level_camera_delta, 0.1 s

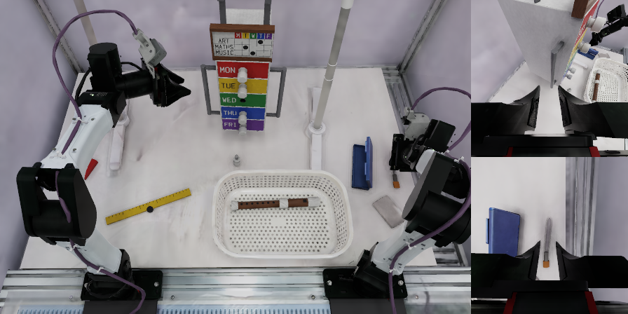R 462 906 519, 7 75 66, 100 -4 -5, 33. L -148 662 607, 87 20 46, 47 0 -88, 38. Camera 944, -2 86 51, 100 2 0

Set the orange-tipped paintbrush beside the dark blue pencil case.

R494500494498504505499 L500500500
